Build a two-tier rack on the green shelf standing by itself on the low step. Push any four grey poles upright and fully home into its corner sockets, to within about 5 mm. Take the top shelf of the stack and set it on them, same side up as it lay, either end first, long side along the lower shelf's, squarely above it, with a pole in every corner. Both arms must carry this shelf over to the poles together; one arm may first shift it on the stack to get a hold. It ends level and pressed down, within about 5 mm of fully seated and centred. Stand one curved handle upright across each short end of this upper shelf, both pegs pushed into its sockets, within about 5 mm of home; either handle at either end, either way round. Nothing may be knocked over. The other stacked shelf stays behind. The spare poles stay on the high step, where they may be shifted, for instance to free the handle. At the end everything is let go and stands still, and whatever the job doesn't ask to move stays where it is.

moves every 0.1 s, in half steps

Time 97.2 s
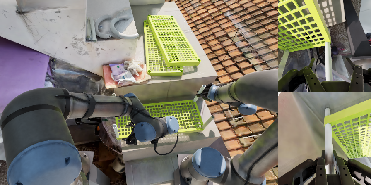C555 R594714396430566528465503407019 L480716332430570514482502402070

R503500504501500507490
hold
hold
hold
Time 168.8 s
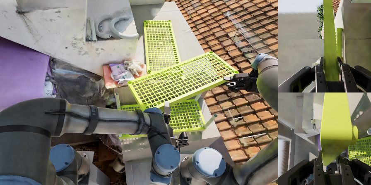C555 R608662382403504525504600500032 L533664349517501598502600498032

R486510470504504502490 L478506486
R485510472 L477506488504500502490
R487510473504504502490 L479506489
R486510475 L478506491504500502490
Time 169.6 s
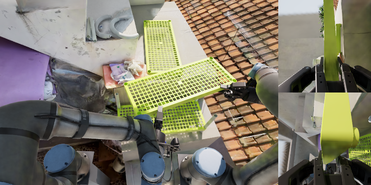C555 R602666372404501529502600503032 L525667344518498598499600502032

R484512474504504502490 L476508490504500502490
R484512474 L475508491
R488508480 L481506492
R488510480502502501490 L480506494502498501490
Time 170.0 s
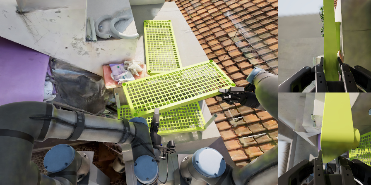C555 R599668368405500531502600504032 L521668343518497598499600504032

R484510478 L478508495
R482514475502504501490 L473510495
R481512476 L473508495503498499490
R482512475502504501490 L476508494
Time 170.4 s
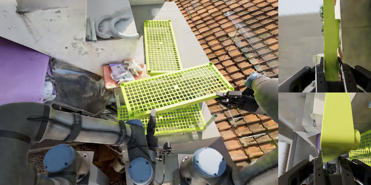C555 R597670364405500532501600505032 L518670342517496598498600504032

R482512475 L474508493
R482514475504502502490 L474510493502498501490
R488508485 L482506495
R488510485 L483506498
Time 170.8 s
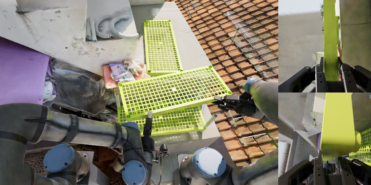C555 R593672360406498533501600507032 L513672341516494599498600506032

R484510483 L480508499
R479514475501502498490 L472512497503498499490
R480514478 L472510497
R480514478 L474510498
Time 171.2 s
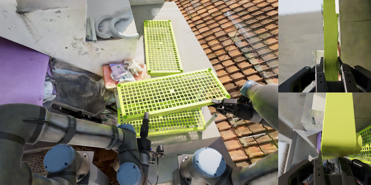C555 R590674356406499534502600507032 L509674340515493599498600507032

R480514478502500501490 L474510498502498501490
R480514478 L474512498
R484510483 L480508499
R485510485 L480508499500496500490
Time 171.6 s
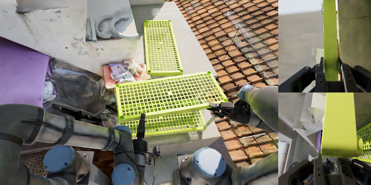C555 R587676353406498534501600508032 L506676340514493599497600508032

R483510484 L479508500
R480514483 L475510500
R483512484 L478510500501498498490
R485510485 L480508499
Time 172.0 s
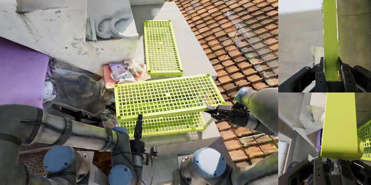C555 R584678350406498534501600508032 L502678340513492599498600508032

R486510488 L482506500
R488508489 L484506501500498500490
R489508490 L486506501
R489506490503500499490 L486506501502496501490
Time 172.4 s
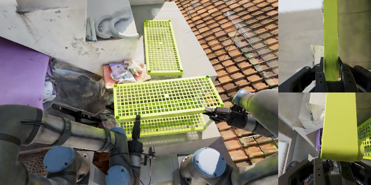C555 R582680348406498534501600508032 L500679340512492599498600508032

R489508490 L487506500
R490506493 L488504501
R492506494 L491504500
R494504495 L491504500
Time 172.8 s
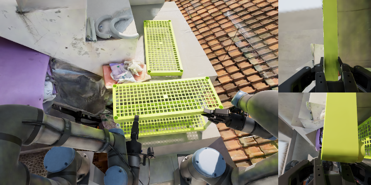C555 R580681347406498534501600509032 L498680340511492599497600509032

R496504495 L493502501
R499504497 L496504500
R498506499 L497504501
R500508500 L497506501
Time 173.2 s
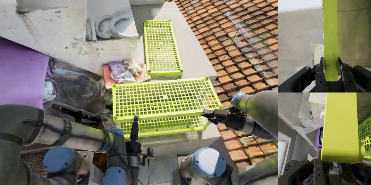C555 R580681346406498534502600509032 L498680340511491599497600509032

R500508500 L497506501
R500508500 L497506501
R500508500 L497506501
R500510500 L497506501
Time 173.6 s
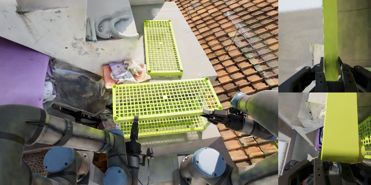C555 R580682346406498534502600509032 L497681340511491599497600509032

R500508500 L497506501
R500508500 L497506501
R500508500 L497506501
R500510500 L497506501
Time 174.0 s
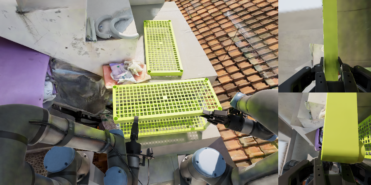C555 R580683346406498534502600509032 L497682340511491599497600509032

R500508500 L497506501
R500508500 L497506501
R500506500 L497504501
R500506500 L497502501
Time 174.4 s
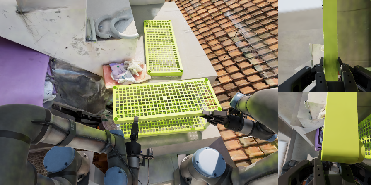C555 R580684346406498534502600509032 L497683340511491599497600509032

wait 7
R500504500 L498502499
R501506498497498501490 L500504500498498499490
R501508498 L501506498
R502508496 L501506498496500500490
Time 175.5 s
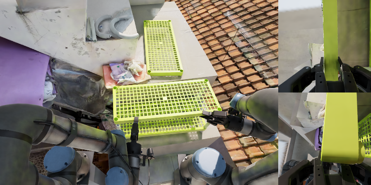C555 R580685346406499533501600508032 L497684340510492599498600508032

R504508497497500501490 L502504496
R504508497 L503504499
R503508499 L503504499
R503506499498502499490 L503504499497500501490
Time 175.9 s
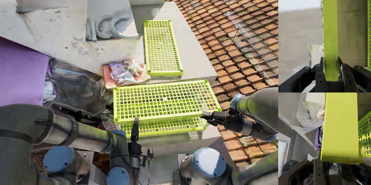C555 R580686346406499533501600507032 L498685339511494599497600507032

R503506499 L501504498
R502506496496502500490 L501504498
R501506498 L501504498
R504508497 L504504497497500501490
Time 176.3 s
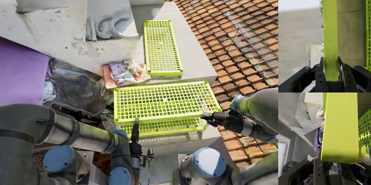C555 R581687345406500534502600505032 L498686339511495599497600506032

R503504499 L504504497
R501504498 L503502499
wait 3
R498504499 L500500500
R498506499504500502490 L500502500504500502490
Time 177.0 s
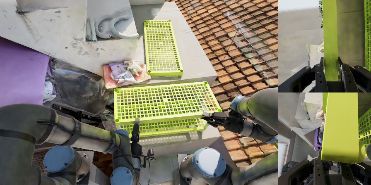C555 R581687345406500534502600505032 L499686339511496599497600505032

R498506499 L500502500
R501506498 L500504500
R500504500 L500504500
R500504500 L500504500
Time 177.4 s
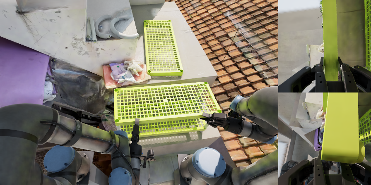C555 R581688345406499534501600507032 L499687339511495599496600506032

R500504500 L500504500
R500506500 L500504500
R500506500 L500504500
R498504499 L500504500
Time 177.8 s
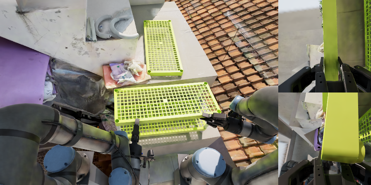C555 R581689345406499534501600507032 L499687339511495599496600506032

R500506500 L500504500
R500504500
R500504500 L500504500
R498504499 L500504500
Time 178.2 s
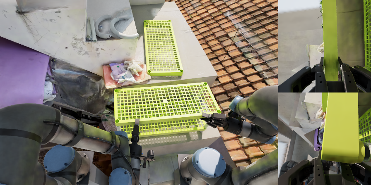C555 R581689345406499535501600507032 L499688339511495599496600506032

R498504499 L500504500
R498506499 L500504500
R500504500
R500504500
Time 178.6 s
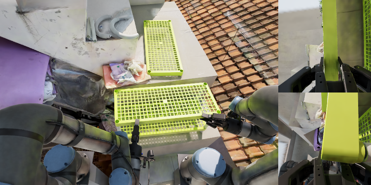C555 R581690345406499535501600507032 L498689339511495599496600506032

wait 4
R501502498
R501502498 L500502500
R500504500
R500506500 L500504500
R500506500 L500504500
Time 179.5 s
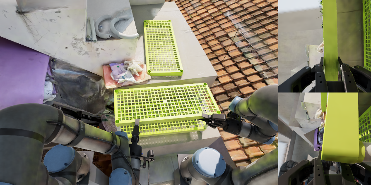C555 R581691345406498534501600507032 L499689339511495599496600506032

R500506500 L500506500
R500506500 L500506500
R500506500 L500506500
R500506500 L500506500
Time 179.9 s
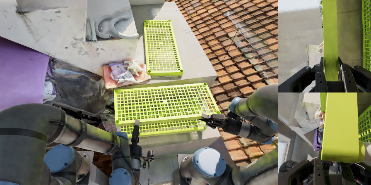C555 R581692345406499534501600507032 L499690339511495599496600506032

R500506500 L500504500
R498506499 L500506500
R498506499 L499506502
L500506500
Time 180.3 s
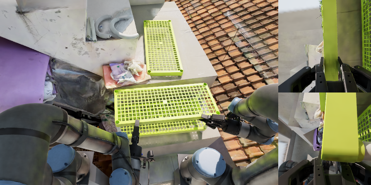C555 R581693345406499534501600507032 L498691339511495599496600506032

L500504500
R500504500 L500504500
R500504500 L500504500
R500506500 L500506500
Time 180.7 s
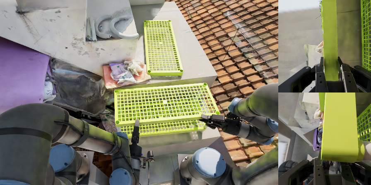C555 R581693345406499534501600507032 L498692339511495599496600506032

R500504500 L500506500
R500506500 L498506499
L498504499
R500504500 L498506499
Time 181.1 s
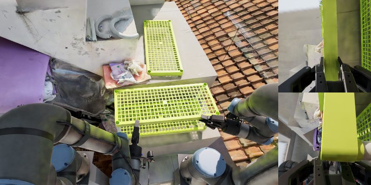C555 R581694345406498534501600507032 L498692339511494599496600506032

R500504500 L500506500
R500504500 L500506500
R500506500 L500504500
R500506500 L500504500
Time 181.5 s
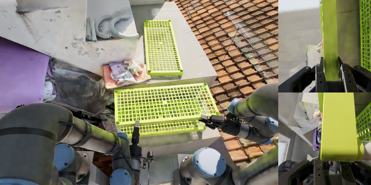C555 R581694345406499534501600507032 L499693339511494599496600506032

R500504500
R500500500 L500500500
hold
R500496500
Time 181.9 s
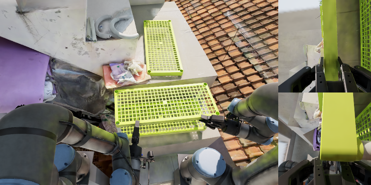C555 R581694345406498534501600507032 L499693339511494599496600506032

hold
hold
R500498500500500500525 L500500500500500500524
R500498500500500500525 L500500500500500500524
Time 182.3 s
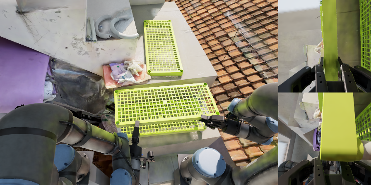C555 R581694345406498534501600507035 L499693339511494599496600506035

R500498500500500500525 L500500500500500500524
R502500501500500500517 L500500500500500500517
L500500500500500500505
hold
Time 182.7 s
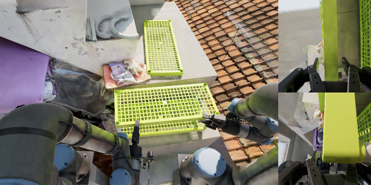C555 R581694345406498534501600507056 L499693339511494599496600506056

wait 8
R506500492 L501500494500502500500
R514500487 L503500486500506500500
R518500482 L503500481500508500500
R517500484 L503500481500508500500
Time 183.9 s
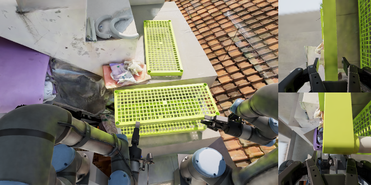C555 R583694343406498534501600506056 L499693337514494599496600506056

R516500486 L501500485500506500500
R515500488 L503500486500506500500
R512500490 L501500489
R509500491 L503500490500504500500
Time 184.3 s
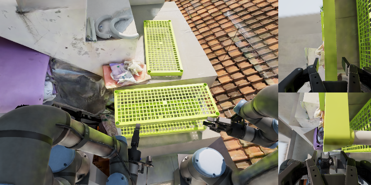C555 R586694341406498534501600507056 L500693334517494598496600506056

R508500493 L500500491500504500500
R509500491 L500498491
R509500491 L500498491500504500500
R506500492 L502500492
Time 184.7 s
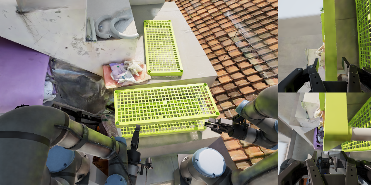C555 R587694339406498534501600507056 L500693333519494598497600506056

R505500494 L502500492500504500500
R505500494 L501500494
R507500495 L501500494500504500500
R505500496 L500500496
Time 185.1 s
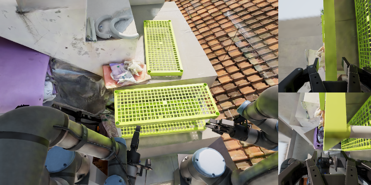C555 R589694338406498534501600507056 L500693332521494598497600506056

R504500497 L500500496
R504500497 L500498496
R505500496 L500500496500502500500
R505500496 L500500496
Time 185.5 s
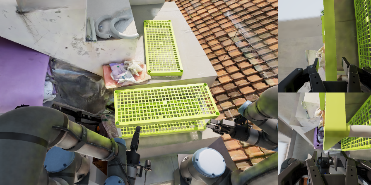C555 R589694338406498534501600507056 L500693331522494597497600506056

R505500496 L500500496
R504500497 L500498496501502498500
R505500496 L500498496
R505500496 L502500496500504500500
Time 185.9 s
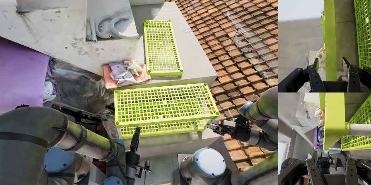C555 R590694337406498534501600507056 L500693330523494597497600507056

R505500496 L502500496
R504500497 L502500496
L500498496
hold
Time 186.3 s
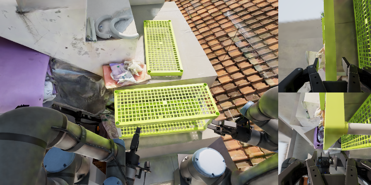C555 R591694336406498534501600507056 L500693330524494597497600507056

hold
hold
hold
R500456500 L500454500
R498410499 L500410500
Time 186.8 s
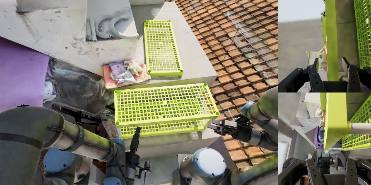C555 R591690336406498534500600506056 L500689329524494597497600507056

R500374500501500498479 L500374500500500500479
R500374500501500498479 L500376500500500500479
R500420500501500498480 L500420500500500500480
R498466499 L500466500
